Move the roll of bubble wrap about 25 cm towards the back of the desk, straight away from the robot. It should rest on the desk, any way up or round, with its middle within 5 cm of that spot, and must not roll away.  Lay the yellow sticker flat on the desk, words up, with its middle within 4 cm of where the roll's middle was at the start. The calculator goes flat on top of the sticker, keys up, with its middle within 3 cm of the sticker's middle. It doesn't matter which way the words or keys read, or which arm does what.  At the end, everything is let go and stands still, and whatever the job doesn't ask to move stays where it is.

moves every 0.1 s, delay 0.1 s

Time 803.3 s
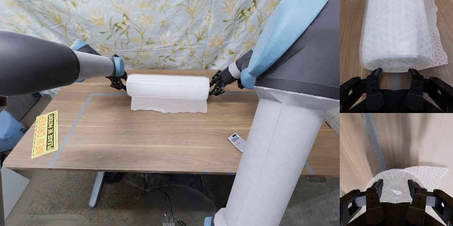C548 R551641420446581522489520403045 L441641431558581510490519402045

R494516519 L503515513
R494511511 L504510508
R494507506 L504506505
R494504503 L504502503
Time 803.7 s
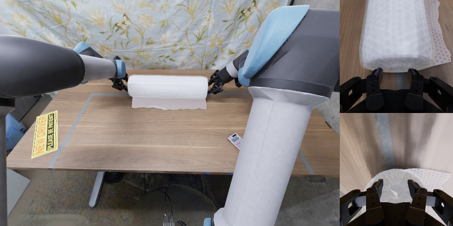C548 R551645426446581521492520402045 L441645434557581512492519402045

R494502502 L504501502
R494501501 L504500502
R494501500 L504500501
R494501500 L504500501
R494501500 L504500501
R501497499 L495495501
R508494499 L486491501
R521487493 L468484498
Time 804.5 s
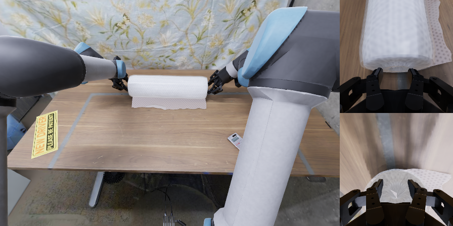C548 R551645426445581520492519402045 L440645435557581512492519402045

R533481488 L452478494
R541478476498506498530 L434476481499499506540
R544478465495511495530 L421476469499498512540
R539484450491519492530 L415481455498497517540
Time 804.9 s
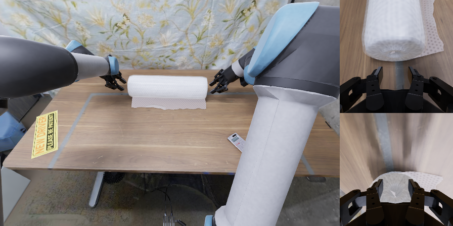C548 R557642424446581520491519402045 L430643433556582511492518402045

R533489439488524490530 L412487444497496521540
R527494429486528489516 L412492436497496522532
R522497423486530488500 L413494431496496523518
R519499419485530487500 L413496429496496524500
